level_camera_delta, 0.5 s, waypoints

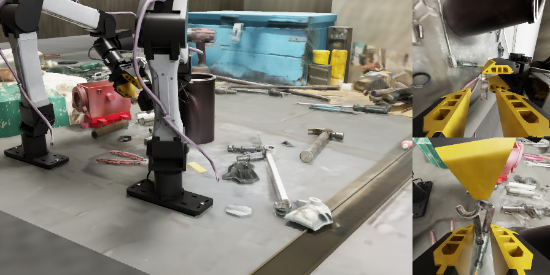R -169 303 1179, -57 59 57, 69 -3 72, 22. L -206 267 1214, 60 68 -41, 47 -72 -51, 40. Camera 438, 0 32 95, 100 -1 0

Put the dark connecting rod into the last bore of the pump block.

R500500500499500500478 L512516488498497503501
